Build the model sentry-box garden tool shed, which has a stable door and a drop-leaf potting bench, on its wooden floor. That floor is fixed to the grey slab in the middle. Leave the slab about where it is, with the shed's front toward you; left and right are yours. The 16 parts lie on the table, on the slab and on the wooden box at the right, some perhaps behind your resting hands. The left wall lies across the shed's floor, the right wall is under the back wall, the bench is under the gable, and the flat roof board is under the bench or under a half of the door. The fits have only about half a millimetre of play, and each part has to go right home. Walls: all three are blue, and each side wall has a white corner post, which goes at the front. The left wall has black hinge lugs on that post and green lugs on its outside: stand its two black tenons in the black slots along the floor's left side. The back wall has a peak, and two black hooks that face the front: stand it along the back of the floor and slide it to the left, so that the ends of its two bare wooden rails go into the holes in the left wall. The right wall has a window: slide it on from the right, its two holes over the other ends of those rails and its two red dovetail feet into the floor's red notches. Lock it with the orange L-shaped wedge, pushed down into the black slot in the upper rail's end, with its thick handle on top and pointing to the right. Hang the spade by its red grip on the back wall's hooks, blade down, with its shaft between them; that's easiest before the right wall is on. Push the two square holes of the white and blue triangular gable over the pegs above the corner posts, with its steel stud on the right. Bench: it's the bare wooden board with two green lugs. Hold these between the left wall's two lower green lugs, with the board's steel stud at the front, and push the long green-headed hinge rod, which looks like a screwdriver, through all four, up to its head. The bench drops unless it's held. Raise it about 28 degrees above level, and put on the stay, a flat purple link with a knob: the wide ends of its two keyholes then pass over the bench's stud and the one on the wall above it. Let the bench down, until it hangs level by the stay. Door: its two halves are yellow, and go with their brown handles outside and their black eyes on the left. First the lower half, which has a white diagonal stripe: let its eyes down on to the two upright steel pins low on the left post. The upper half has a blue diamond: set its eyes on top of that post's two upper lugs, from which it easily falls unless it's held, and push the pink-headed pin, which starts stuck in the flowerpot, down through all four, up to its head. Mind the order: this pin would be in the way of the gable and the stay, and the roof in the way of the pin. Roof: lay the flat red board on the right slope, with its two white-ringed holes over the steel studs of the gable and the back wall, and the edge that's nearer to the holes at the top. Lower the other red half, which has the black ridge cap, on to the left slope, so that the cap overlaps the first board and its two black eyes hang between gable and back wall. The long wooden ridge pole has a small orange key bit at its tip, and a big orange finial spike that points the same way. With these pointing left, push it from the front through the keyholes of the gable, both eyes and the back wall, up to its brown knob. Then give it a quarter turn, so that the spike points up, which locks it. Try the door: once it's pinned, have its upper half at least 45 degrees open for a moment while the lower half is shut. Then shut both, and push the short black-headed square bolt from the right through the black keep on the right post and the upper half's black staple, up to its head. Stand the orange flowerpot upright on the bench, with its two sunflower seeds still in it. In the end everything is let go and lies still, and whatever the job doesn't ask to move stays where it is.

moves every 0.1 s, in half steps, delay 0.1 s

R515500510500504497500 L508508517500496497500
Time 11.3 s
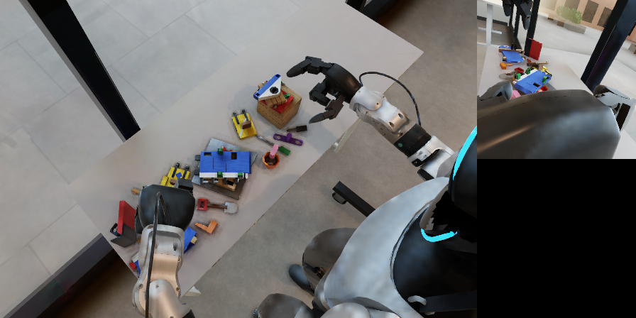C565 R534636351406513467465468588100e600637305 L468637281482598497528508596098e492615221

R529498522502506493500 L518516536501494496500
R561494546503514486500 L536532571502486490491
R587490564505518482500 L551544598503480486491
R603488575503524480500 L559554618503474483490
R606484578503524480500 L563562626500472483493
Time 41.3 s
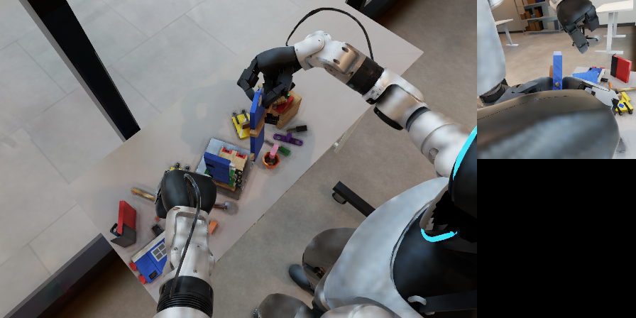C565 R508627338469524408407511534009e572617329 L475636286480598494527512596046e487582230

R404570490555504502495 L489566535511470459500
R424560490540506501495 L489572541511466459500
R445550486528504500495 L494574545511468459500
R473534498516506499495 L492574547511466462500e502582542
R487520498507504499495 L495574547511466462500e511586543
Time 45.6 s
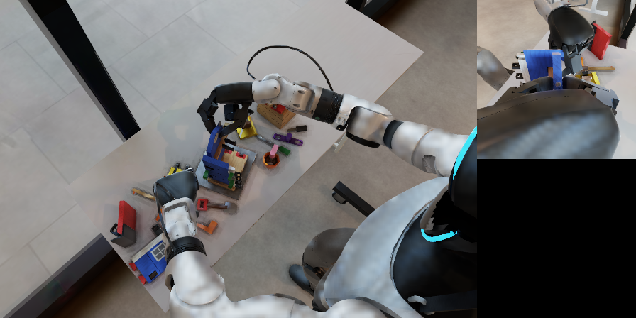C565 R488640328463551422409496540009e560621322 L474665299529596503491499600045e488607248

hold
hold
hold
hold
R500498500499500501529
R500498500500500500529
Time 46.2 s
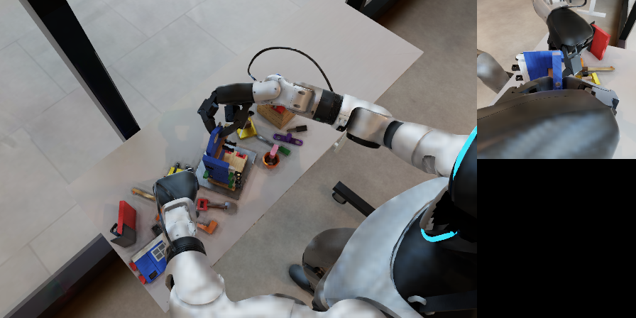C565 R488641328463550422409497541010e560622322 L474665299529596503491499600045e488607248

R500498500500500500521
R499498501501500501514
R500500503500500500510
R500500503500500500507
R500500503500502500506
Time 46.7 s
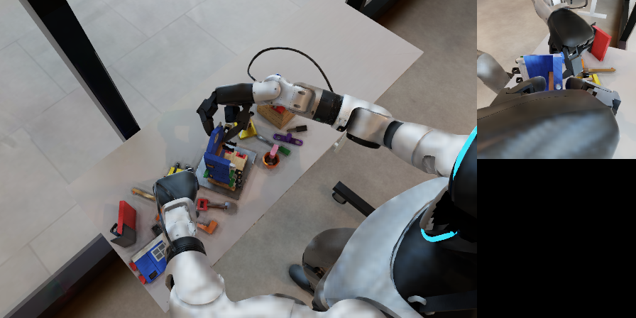C565 R488641328463549421409497541026e560622322 L474665299529596503491499600045e488607248

R499498501501500501505
R499498501501500501505
R501492504 L503504500500494500500
R503486509 L503510500500488500500
R507470513500500503500 L507522502500488500500
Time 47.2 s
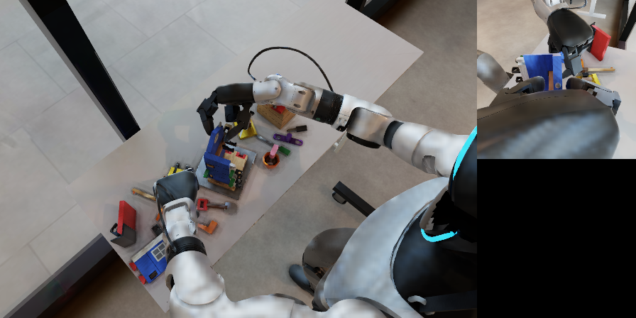C565 R489640328463549421409497541028e560622323 L474666299529596504489499599045e488608248

R510456519501500507500 L507532502500488500500
R520448517502500526500 L507534502500494500500
R525446512505500545500 L499528499
R549436505509502572500 L499520499
R565422504513506588500 L503514500
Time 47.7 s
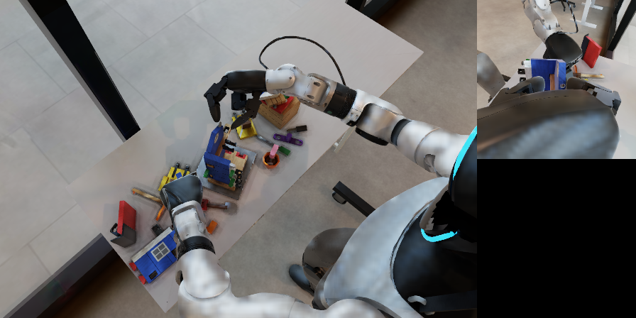C565 R494633332454544423411482542028e567623324 L476672299529595505484499599045e490612249

R589406500515510596500 L500510500499500501487
R599390496520512598500 L499510499499500501487
R612386489521512591500 L499508499499500501487
R618386481523512587500 L499504496499500501493
R618398472520510575500 L499502496500502500477
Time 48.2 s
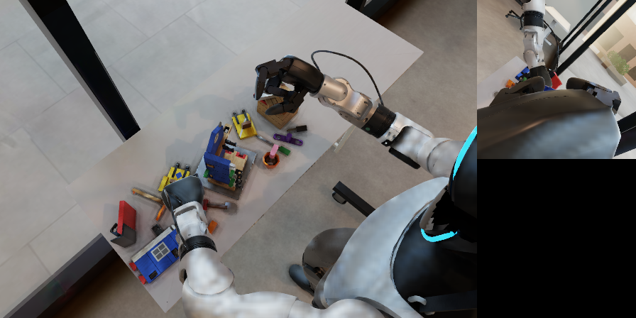C565 R515616332428512431446428544028e586634317 L476674300529596506483499599031e491614250

R614408468517508567500 L500502497500502500479
R588428470513504551500 L497502497499500501483
R565450476511502537500 L497502497499500501483
R534476486504500518500 L500496497499500501483
R516490493501500507500 L500490497
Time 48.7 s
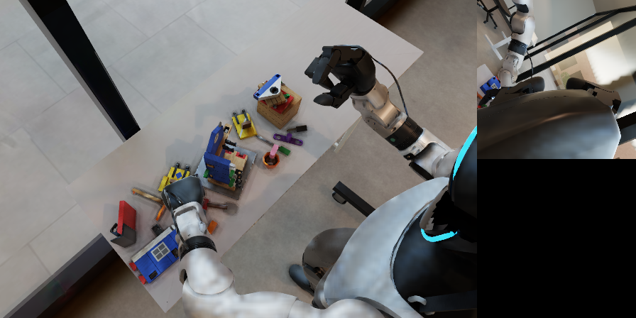C565 R535601326425489435482409537028e595636309 L476674300529595506483499599028e491613250

R506500497 L500478497
R504504499 L500468500
R503504500 L500478500
R503506500 L503490500
R501504499
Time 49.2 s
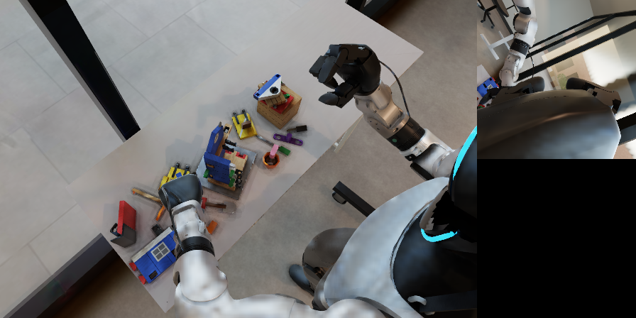C565 R536600326425488435484408536028e596636309 L476670299528596505483499599028e489610248

hold
hold
L499496501
hold
hold
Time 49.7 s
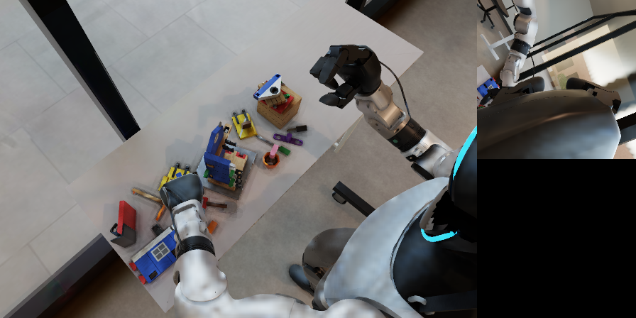C565 R537600326425488435484408537028e596636309 L476670299528596505484500599028e489610248

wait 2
R482512495507496490496 L499494499501500499490
R466524491512492480500 L499486499
R428552480529484458500 L501470499509498492490
R400574471539480443500 L506460497513498485490
R383588465545476431500 L511446500523496475490
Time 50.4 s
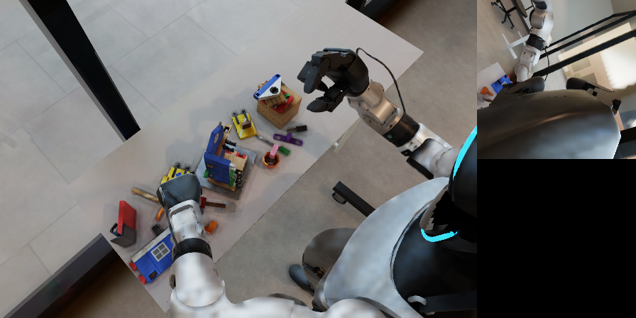C565 R529604323429505430469408525028e593635312 L475667298530595507482498598028e488608246

R382596464545476429500 L515434505530496468490
R409580474535484441500 L521426510539492460490
R435562482525490457500 L524420513545490454490
R468534492513496476500 L525420515548488451490
R484514498507498490500 L529418519552488450490
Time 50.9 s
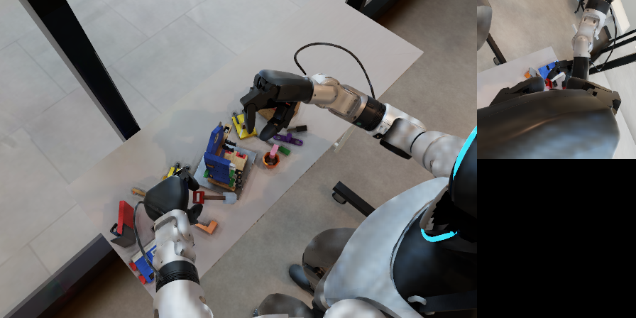C565 R508618316452550428433426494028e579630321 L476653297551580531472482594028e486603237

R494502503 L538420530553488449490
R497496503 L542422535555486447490
R496494501 L546430539553486449490
R496492501 L546434542552486450490
R497494503 L546444542546488456490
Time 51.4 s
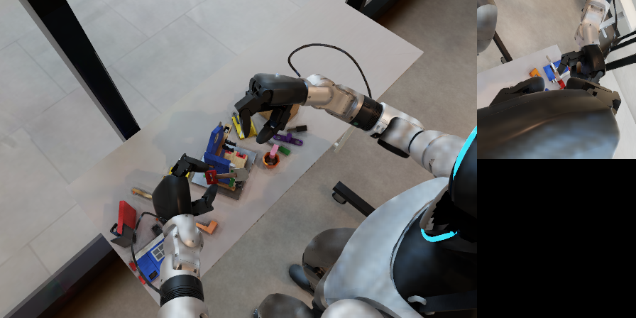C565 R507620316454553429430429493028e578630321 L483640302569541560452464580028e486606233

L546450542543488458490
L536464532533490468490e513540510
L531474526526494475490e513536510
L515480516516496488490
L506486509509498494490
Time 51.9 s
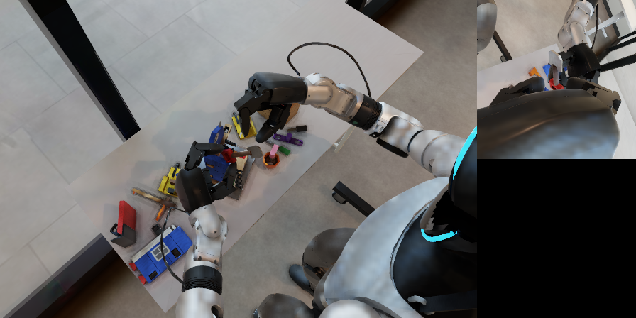C565 R507620316454553429431429492028e578629322 L492634309570507571436461566028e488613235

L503492503
L504494501
L504494501
L504494501
L503496500
hold
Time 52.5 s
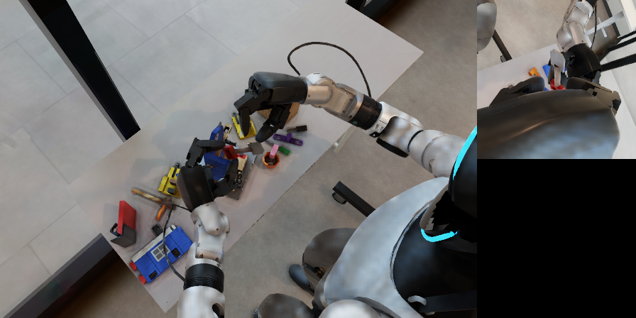C565 R507619316453553429431428492028e578629322 L492633309570505572435460565028e489613235

hold
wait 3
R497502491
R495504486501498499500
R493510473503496497500
R491516464501496496500
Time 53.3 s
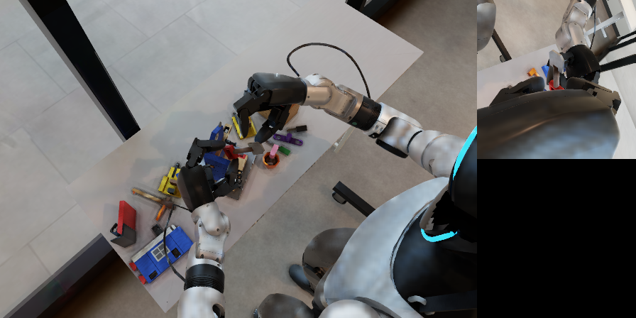C565 R506620315454553429431428492028e577630321 L492633309570504572435460565028e489614235

R492516466
R495516472
R497512483501500499485
R499508490501500499485
R501506496499500499490
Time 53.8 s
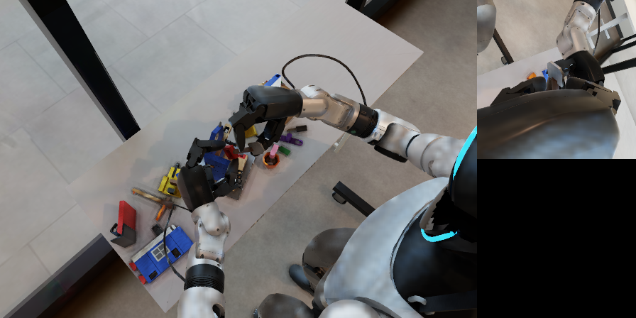C565 R505621309455554429430429490021e577631320 L492633309570504572435460565028e489614235

R501504496
R501504496
R501504496
R501504496
R500502497500500500487
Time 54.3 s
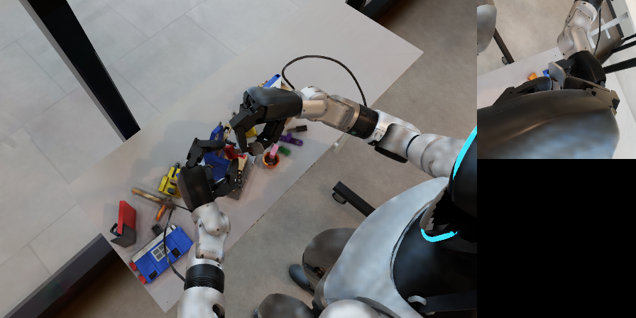C565 R505622309455554429430429490015e577631319 L492633309569504572435460565028e489614235

R500500500500500500487
R500500500500500500494
hold
hold
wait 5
L500500500500500500526
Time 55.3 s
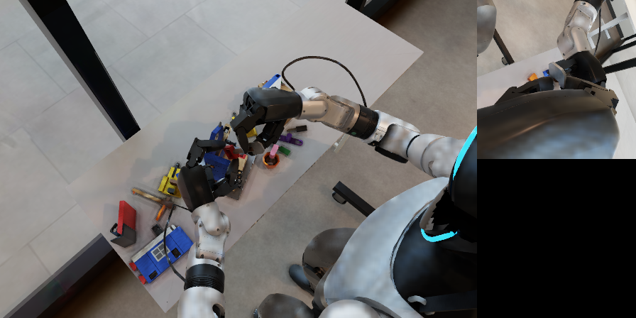C565 R505622309455554429430429490008e577632319 L492633309570504572435460565028e489614235

L499500501500500500526
L499500501500500500519
L500500500500500500513
L500500500500500500509
L500500500500500500507
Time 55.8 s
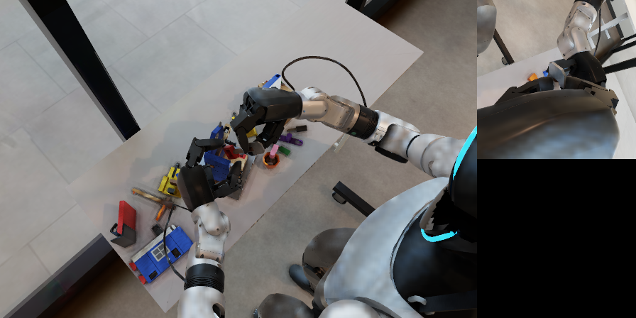C565 R505622309455554429430429490008e577632319 L492633310569504572435460565041e489614235

L500500500500500500506
L500500500500500500505
L500500500500500500505
L496496493500500500505
L490494484500500500505
L481488471
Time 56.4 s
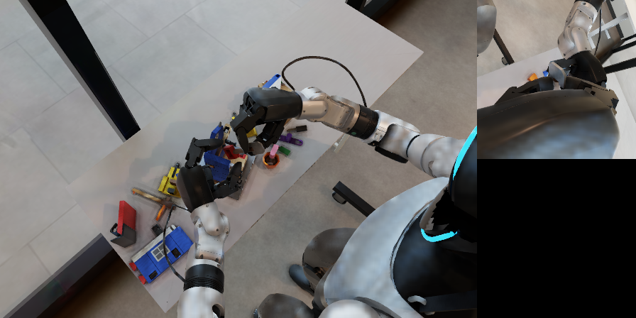C565 R505622309455554429430429490008e577632319 L492633309569504572435460565044e489613234

L474482464
L465480453
L457480444
R506494492491498506497 L460484450
R513486485486496511497 L467486460
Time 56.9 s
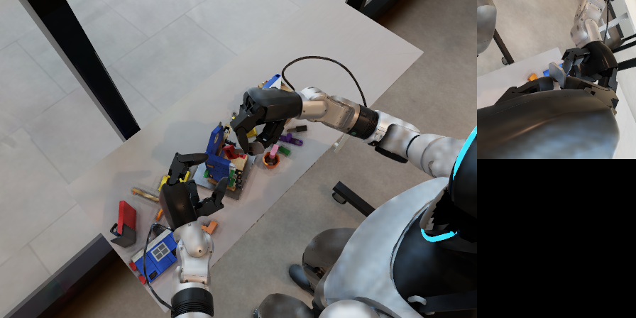C565 R505622309455554429430429490008e577632319 L485630299569505572435461565044e488609228

R527470468466490525497 L479490478
R537456458453486535497 L486494488
R543450450444484540497 L494498497
R545448448444484540497 L494500497
R535456458457488533497 L504492490504510496500
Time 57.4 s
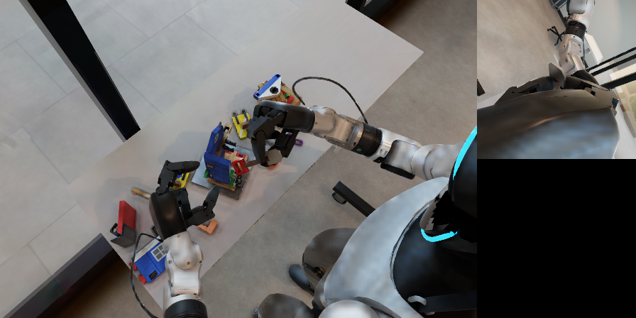C565 R512616301454520413445417509008e581637312 L482628296570503571436460565044e488608225

R527468468468490525497 L519482485510524487500
R514484480484494512497 L543464472522550476500
R507494487493496507497 L557450464529568467500
R502500493 L553452466529562469500
R501502496 L539462474522546476500
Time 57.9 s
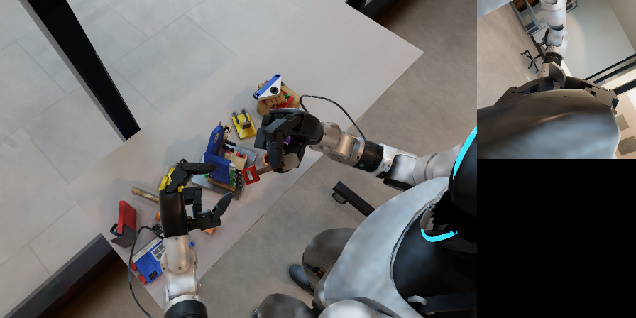C565 R516611297457498410457412522008e582641307 L490623292588485545453460579044e489609225

R500504497 L520478486512524486500
R500504497 L509490494506510492500
R500504497 L503496497
hold
hold
